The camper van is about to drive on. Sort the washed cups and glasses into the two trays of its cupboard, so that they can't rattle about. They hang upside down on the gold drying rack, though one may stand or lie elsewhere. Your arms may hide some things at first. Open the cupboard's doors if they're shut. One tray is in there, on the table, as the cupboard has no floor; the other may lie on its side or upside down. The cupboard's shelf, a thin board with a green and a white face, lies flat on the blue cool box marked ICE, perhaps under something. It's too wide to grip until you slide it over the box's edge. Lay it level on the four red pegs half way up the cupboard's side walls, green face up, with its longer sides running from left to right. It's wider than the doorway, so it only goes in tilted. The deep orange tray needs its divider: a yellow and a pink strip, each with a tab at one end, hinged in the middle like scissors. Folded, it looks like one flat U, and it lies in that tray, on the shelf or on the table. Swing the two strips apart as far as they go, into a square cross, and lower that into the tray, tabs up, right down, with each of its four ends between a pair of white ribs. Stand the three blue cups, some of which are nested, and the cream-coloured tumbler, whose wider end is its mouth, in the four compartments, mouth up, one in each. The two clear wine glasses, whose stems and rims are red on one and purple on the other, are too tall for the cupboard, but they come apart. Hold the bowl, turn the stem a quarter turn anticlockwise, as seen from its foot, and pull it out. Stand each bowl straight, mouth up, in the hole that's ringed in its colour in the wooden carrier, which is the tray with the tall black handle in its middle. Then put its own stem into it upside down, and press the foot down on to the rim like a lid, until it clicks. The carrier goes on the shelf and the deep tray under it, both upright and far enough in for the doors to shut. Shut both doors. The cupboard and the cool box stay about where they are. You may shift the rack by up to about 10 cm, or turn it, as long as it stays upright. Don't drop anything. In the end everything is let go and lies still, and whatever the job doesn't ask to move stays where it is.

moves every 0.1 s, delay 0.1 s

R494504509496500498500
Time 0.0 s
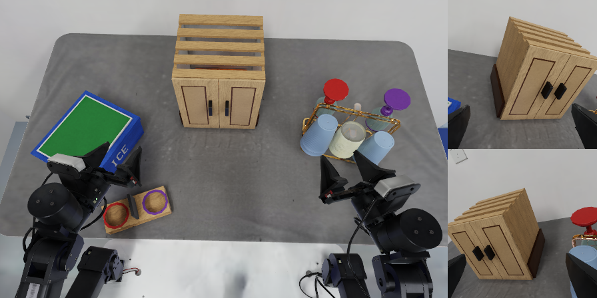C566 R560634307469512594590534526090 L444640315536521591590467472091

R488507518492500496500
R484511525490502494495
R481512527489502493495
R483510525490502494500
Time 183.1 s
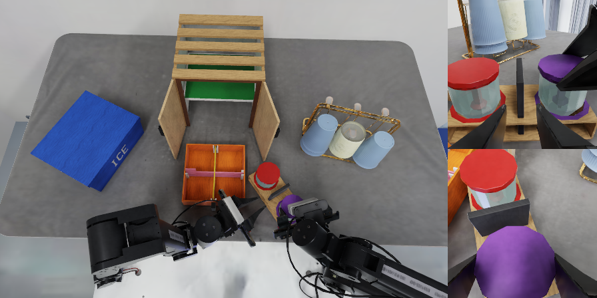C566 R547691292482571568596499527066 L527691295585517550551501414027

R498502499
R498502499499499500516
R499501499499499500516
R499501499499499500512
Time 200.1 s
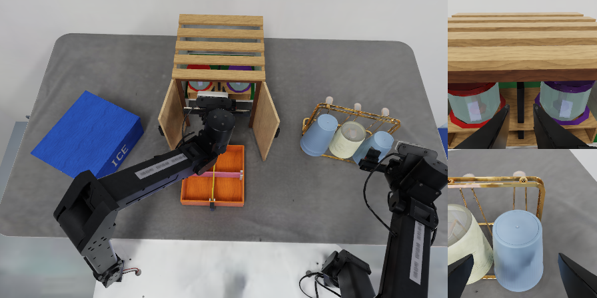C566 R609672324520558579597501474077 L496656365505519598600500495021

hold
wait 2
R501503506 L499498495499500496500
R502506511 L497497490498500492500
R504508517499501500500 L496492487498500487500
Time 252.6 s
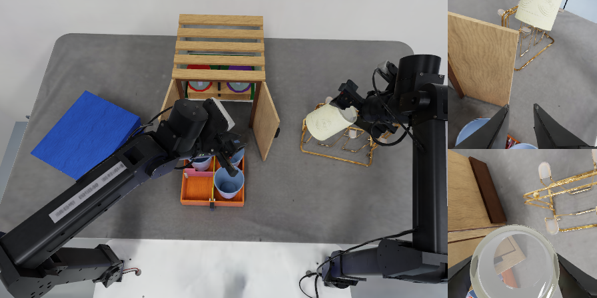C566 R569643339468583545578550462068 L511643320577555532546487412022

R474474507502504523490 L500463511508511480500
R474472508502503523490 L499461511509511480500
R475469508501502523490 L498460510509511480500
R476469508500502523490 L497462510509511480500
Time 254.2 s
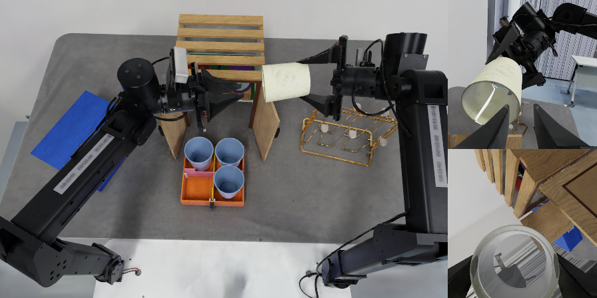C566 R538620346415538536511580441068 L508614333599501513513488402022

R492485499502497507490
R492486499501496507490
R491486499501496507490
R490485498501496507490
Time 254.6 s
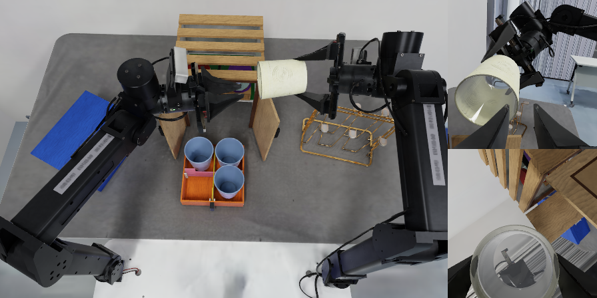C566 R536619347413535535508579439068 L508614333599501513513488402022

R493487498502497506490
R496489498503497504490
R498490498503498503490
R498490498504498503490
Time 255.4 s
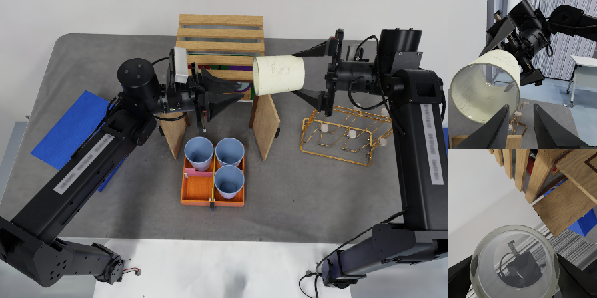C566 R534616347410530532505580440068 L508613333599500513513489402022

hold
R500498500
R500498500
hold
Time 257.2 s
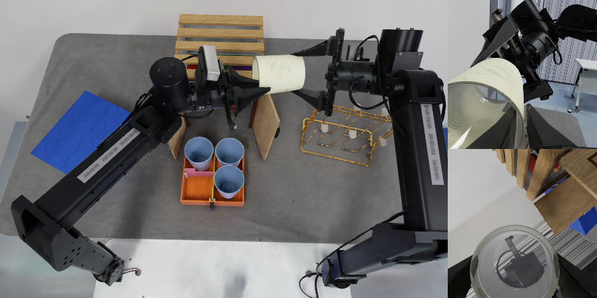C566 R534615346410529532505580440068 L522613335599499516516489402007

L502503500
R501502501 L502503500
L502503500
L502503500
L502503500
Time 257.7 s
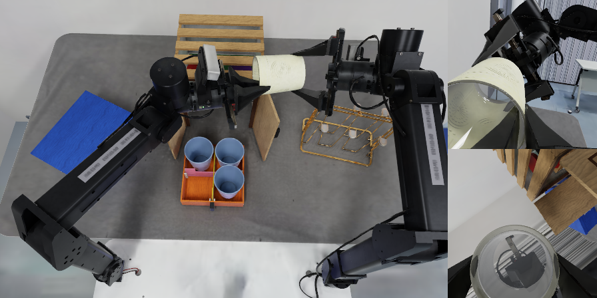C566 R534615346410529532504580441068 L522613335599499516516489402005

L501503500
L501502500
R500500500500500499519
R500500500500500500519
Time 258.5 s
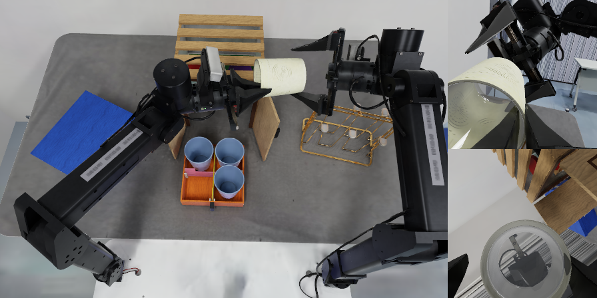C566 R534615347410530533505580441086 L523615335599500515515487402005

L499496500
R505499498 L496496500
R511498496 L493497499
R517496494 L491497499
R520497494 L491497499
R518499495 L494496498
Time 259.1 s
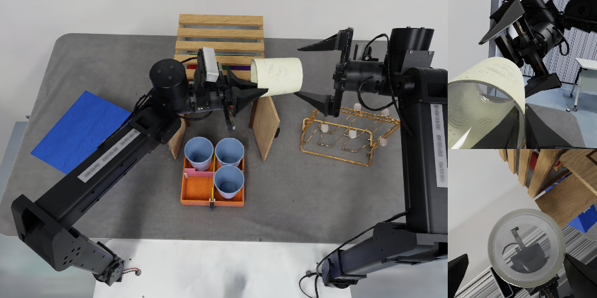C566 R539612344410528533504581441086 L521616335599500516516487402005

R516501496 L497496498
R509503497 L498495498
R504504499 L498495499
R502504501 L496497495500497502497
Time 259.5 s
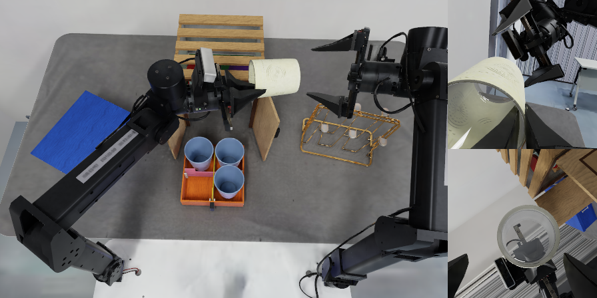C566 R543611343410529533504581441086 L520616335599500515515486402005

R502504501 L495499490497495504497
R502504501 L495504484495491507497
R502504501 L495510480493489509497
R501503501 L496515475491487512497
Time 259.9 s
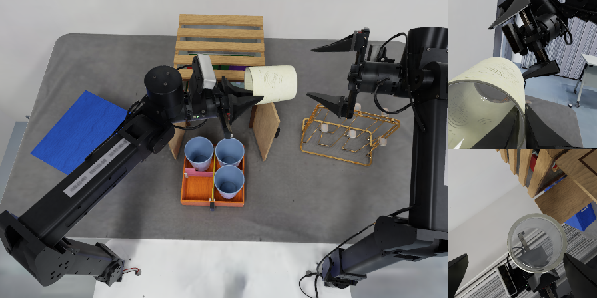C566 R543612343410529533504581441086 L518617329597510524525481405005

R501503501 L496518472491487514497
R501502501 L497523471493489515497
L497525472494490515497
L498520480496493512497
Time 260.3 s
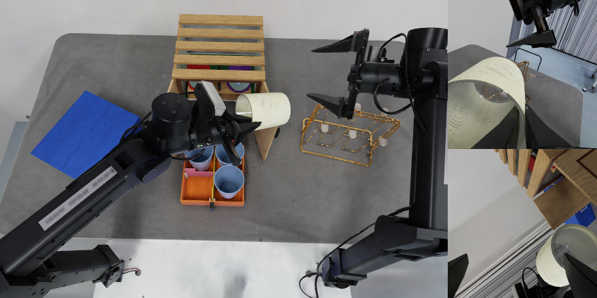C566 R543612343410529533504580441086 L517624318590528534540478411005

L500520481498495512497
L502522480498496512497
L503523479498498512497
L504526480498499512497
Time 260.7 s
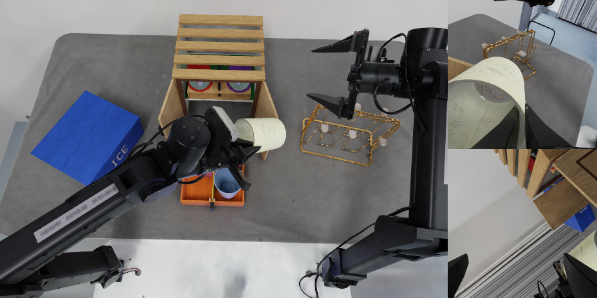C566 R543612343410529533504580441086 L518634308581546535548482414005

L506528480499500512497
L507531480498501513497
L504520489499500508497
L502519489500501508497
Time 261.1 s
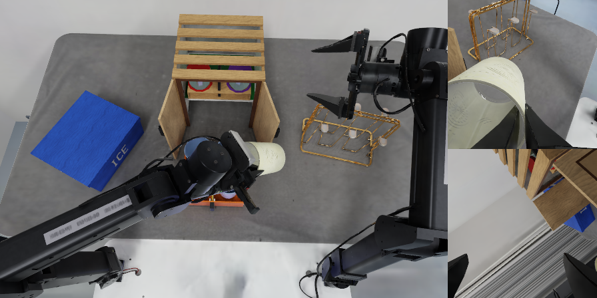C566 R543612343410529533505580441086 L520645300574559532547487413005

L503522486500501510497
L504529480499503512497
L500530478498504515497
L496528478498504516497
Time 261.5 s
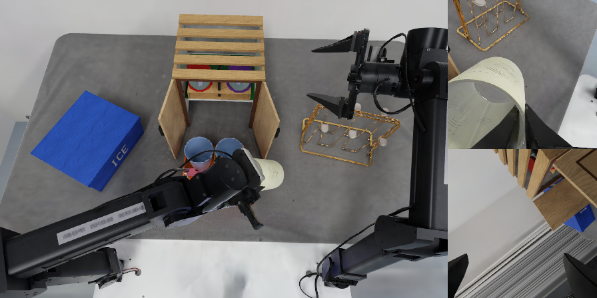C566 R543612343410529533505580441086 L521654292566570527545492411005

L496521483499503513497
L491517481498503514497
L486516478498504517497
L478516476496504520497
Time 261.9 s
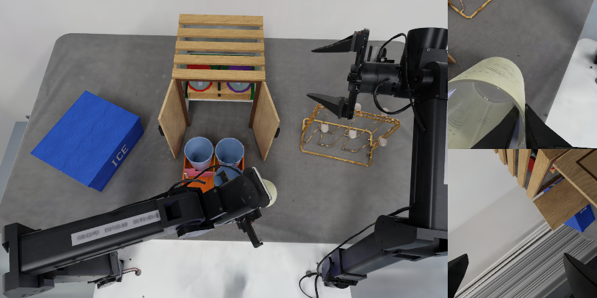C566 R543612343410529533505580441086 L519662283553582521540497408005

L472516477495504521497
L465512483495503521497
L461510487495504521497
L471507493497503514497
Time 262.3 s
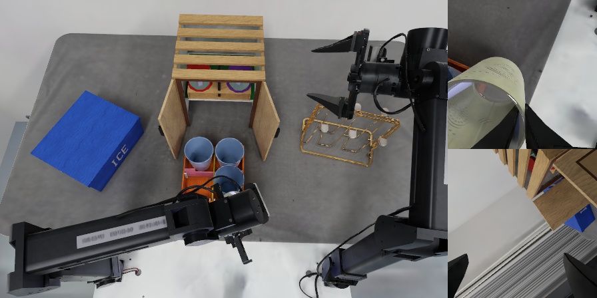C566 R543612343410529533505580441086 L509666276535593513536500407005

L470507500497503513497
L465507507497503514497
L464506507497503514497
L467506513498504512497
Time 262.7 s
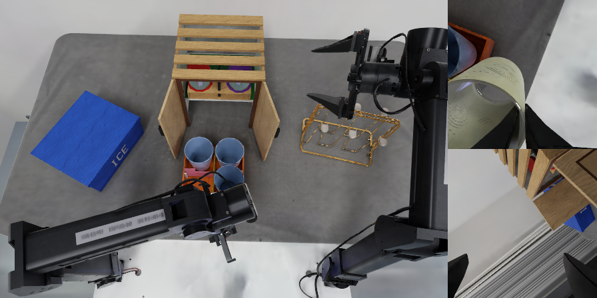C566 R543612343410529533505580441086 L499668277520598508533501406005

L468507519498505511497
L467508523498505512497
L472509524499505511497
L479509523499505509497
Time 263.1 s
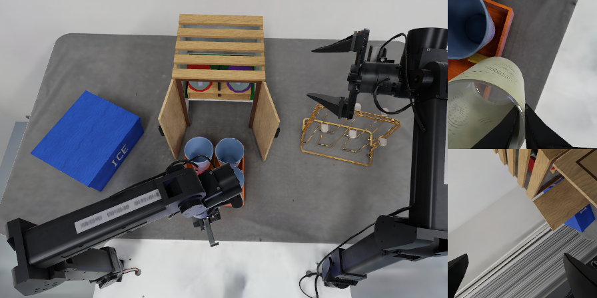C566 R543612343410529533505580441086 L488671286508600505529502404005

L484506521500504507497
L486504517500503506497
L489503511499502505497
L491503509499502505497
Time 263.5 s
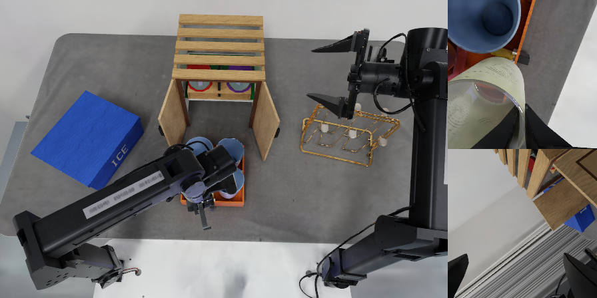C566 R543612343410529533505580441086 L485673294504600505526503403005

L492503508499502504497
L492502507500502504497
L492502507500501504497
L493502506500501504497
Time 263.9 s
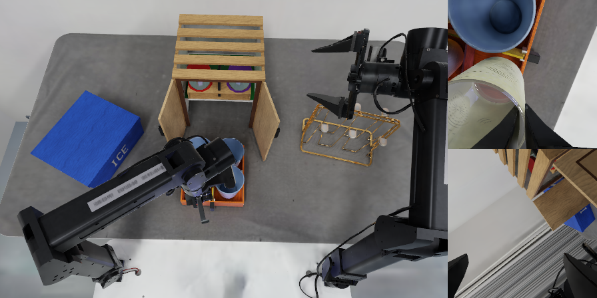C566 R543612343410529533505580441086 L484674297503600505524504403005

L493502507499501504497
L494502507499501504497
L493502504499501503497
L493501500499501503497
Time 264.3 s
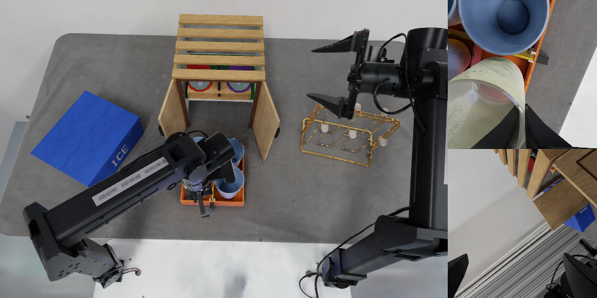C566 R543612343410529533505580441086 L484674300502600505523504403005

L494501498499500503497
L494501498
L495500498
L495500498
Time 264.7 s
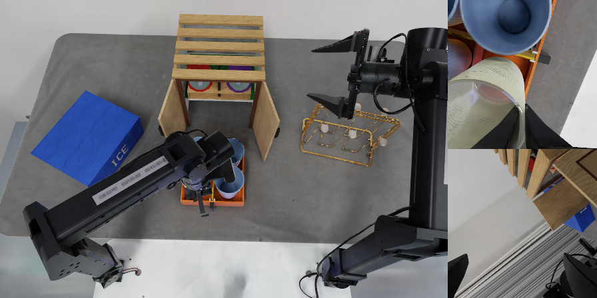C566 R543612343410529533505580441086 L483674300502600504523504403005

L495500498
L497501499
hold
hold
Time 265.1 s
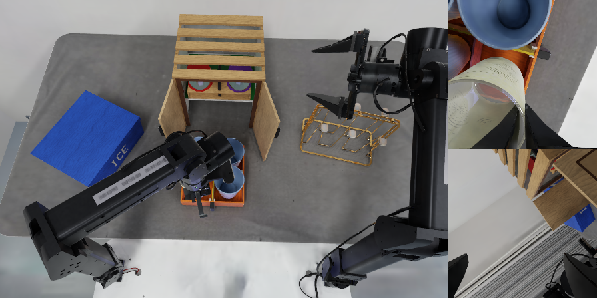C566 R543612343410529533505580441086 L482675300499600504523504403005

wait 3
L501506500501500500497
L503512501502500499497
L505519502503500498497
L506523503503500497497
L505524503503500497497
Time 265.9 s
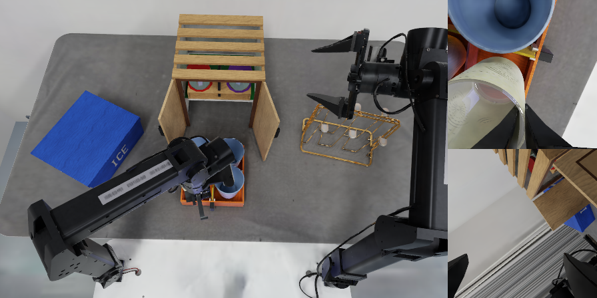C566 R543612343410529533505580441086 L483682299499600505523505403005

L504522503502500498497
L504516503
L504512502
L503509502
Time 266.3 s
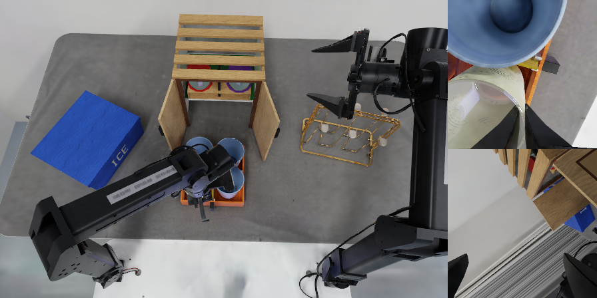C566 R543612343410529533505580441086 L483689300500600506523506403005

L502506501
L502503501
L501501501
L501501501501500499514
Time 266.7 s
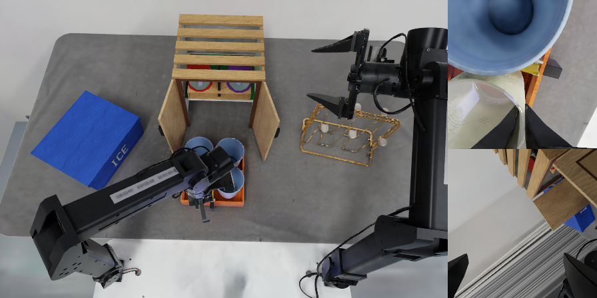C566 R543612343410529533505580441086 L483691300500600506523506403005

L501500501501500499512
L501500500500500499508
L501500498
L501500498
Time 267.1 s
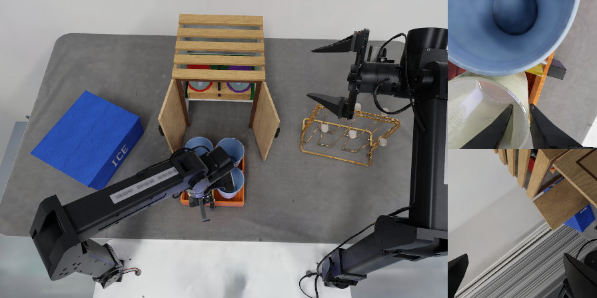C566 R543612343410529533505580441086 L483691301500600508523508403015

L501500498
L501492498
L501484498
L501478496501497499500
L501478493501494499500
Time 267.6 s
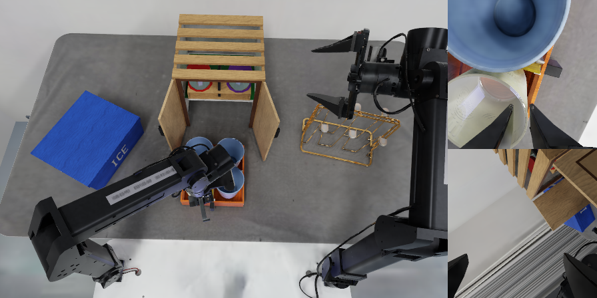C566 R543612343410529533505580441086 L484686300502600508524508403015

L503484491503489498500
L504490490505485497500
L505497490507481496510
L505501492508479495510
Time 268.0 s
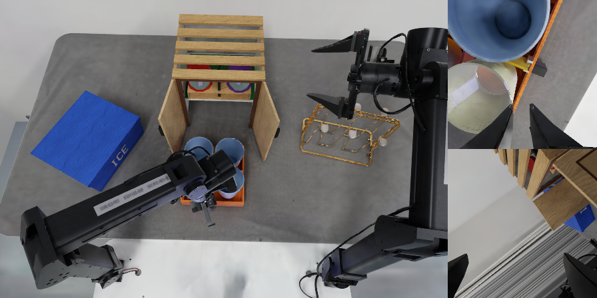C566 R543612343410529533505580441086 L486682295505599513539511409019

L506503493508478494518
L507502494508478493514
L507503494508478493520
L506504495509478493514
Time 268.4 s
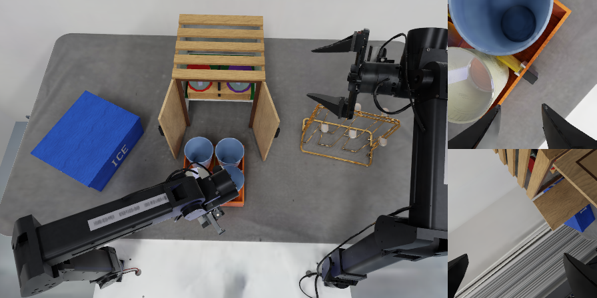C566 R543612343410529533505580441086 L488683291507597523562514423044

L505504496509478493519
L505504496509478493513
L504505498509478492516
L503506500509478492511
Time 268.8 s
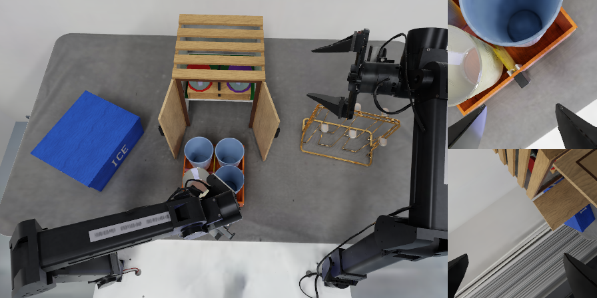C566 R543612343410529533505580441086 L490686288508594534580514442067

L502506503509478492509
L502508504509478492500
L501510506509478492500
L501510508509480492500
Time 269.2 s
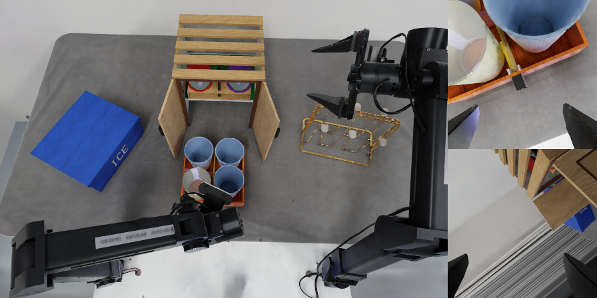C566 R543612343410529533505580441086 L491690288507590544594509466075

L500506508507486495500
L500505507506489496500
L499505507506489496500
L499506506506489496500
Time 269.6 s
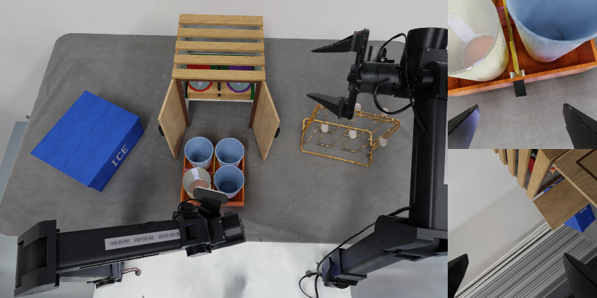C566 R543612343410529533505580441086 L491693289505587549598504482075

L499504506505491497500
L499504506505491498500
L498505507506491498500
L498504505505493499500
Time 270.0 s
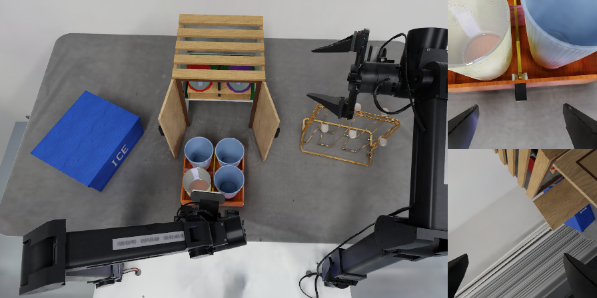C566 R543612343410529533505580441086 L491695290503585553600500493075

L498500504504496499500
L498499504503499500500
L498498504503500501500
L498498504503499501500
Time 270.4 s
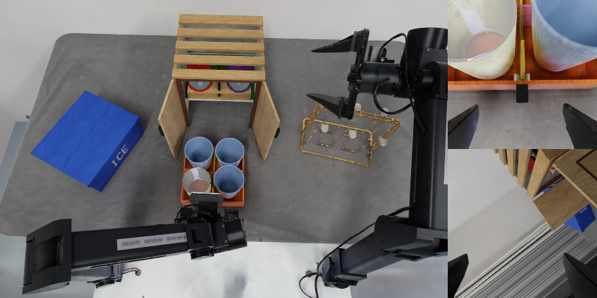C566 R543612343410529533505580441086 L491696290503584554600499496075

L498498504503499501500
L499498503
hold
hold
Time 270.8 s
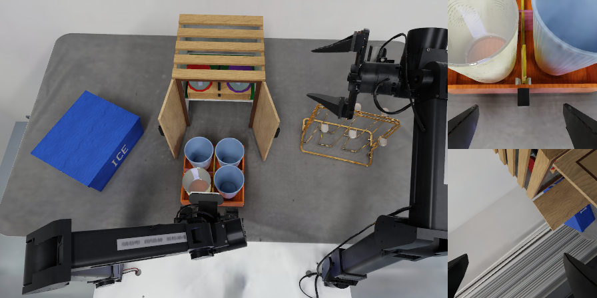C566 R543612343410529533505580441086 L491695291502583556600500497075

hold
hold
L500506501
L500511502
L500518504
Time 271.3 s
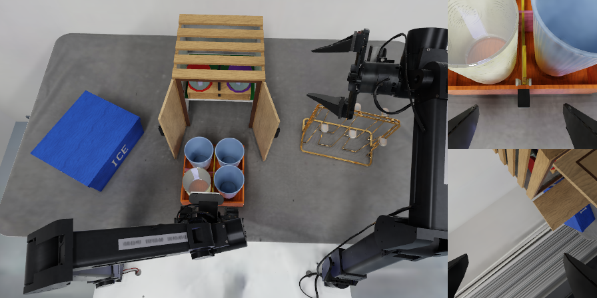C566 R543612343410529533505580441086 L491697291502583556600500497075

L500521506
L501520507
L502517507
L502512507500502499500
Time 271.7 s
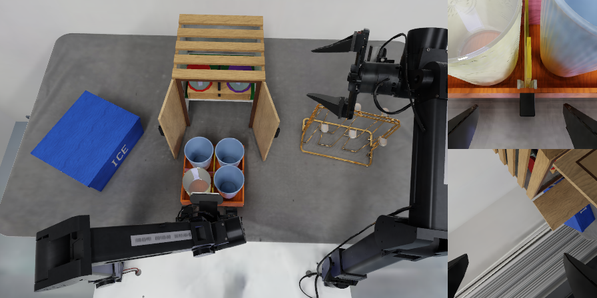C566 R543612343410529533505580441086 L490704294501583556600500498075

L501508508
L500504510500503500500
L500502513501503500500
L499500517502504500500
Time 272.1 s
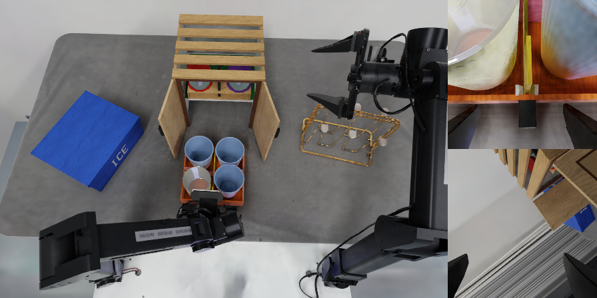C566 R543612343410529533505580441086 L490706296503583556600500495075

L499499519503504499500
L501498521503503499500
L502497523504503499500
L504497523504501499500
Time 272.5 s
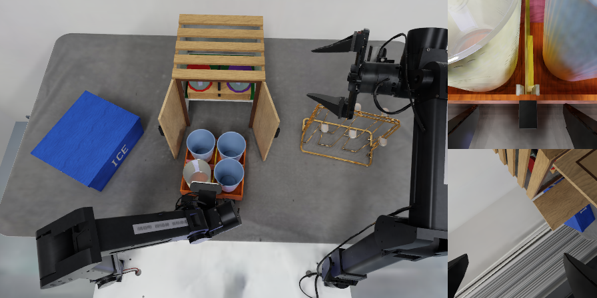C566 R543612343410529533505580441086 L490707303505582557600501491075

L505498522504500499500
L504498517504500499500
L503497515504499498500
L503496514503499499500
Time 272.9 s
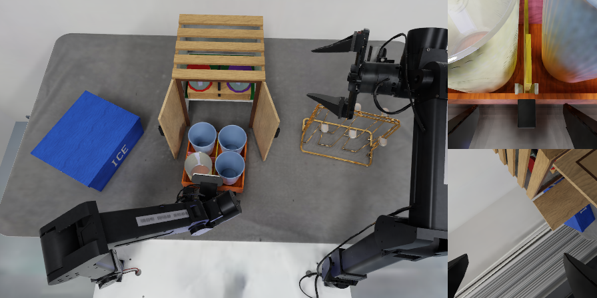C566 R543612343410529533505580441086 L491707308505581559600501491075

L503496515503499499500
L503497514503499499500
L503497513503499499500
L502497513503499499500
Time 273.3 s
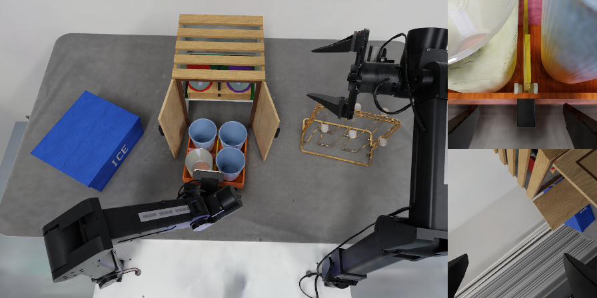C566 R543612343410529533505580441086 L491707311504580559600501491075

L502497513503499498500
L502497510503499498500
L502497507503499499500
L502498505
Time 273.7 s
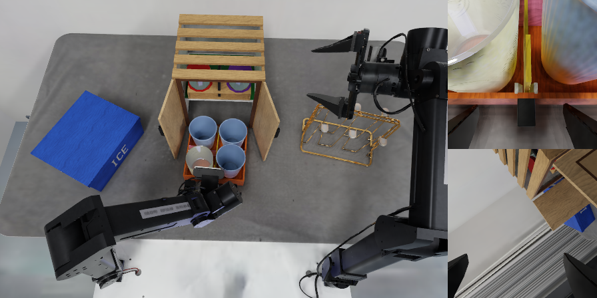C566 R543612343410529533505580441086 L491707313505580560600500492075

L502497505
L502497505
L501497505
L501497505
